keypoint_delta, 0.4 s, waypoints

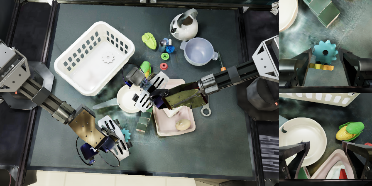R 11 788 279, -36 81 47, 61 -17 77, 64. L -58 816 102, 22 97 13, 50 1 -86, 52. Camera 848, 0 95 31, 100 0 0

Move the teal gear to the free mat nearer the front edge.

R500500500 L499500465481499534522500464
